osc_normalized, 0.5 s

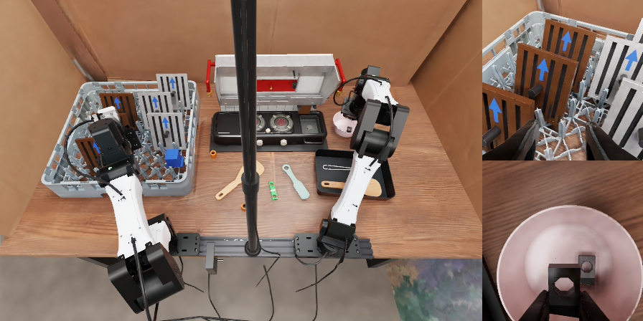R 489 -409 84, 30 -11 -95, -32 -95 0, 17. L 276 387 260, 81 40 -43, 44 -90 0, 31. Camera -196 12 880, 52 1 -86, 1 -100 -1

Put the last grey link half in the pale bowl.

[0.010, -0.005, -0.100, -0.001, -0.011, -0.010, 0.94, 0.000, 0.000, 0.000, 0.000, 0.000, 0.000, 0.28]
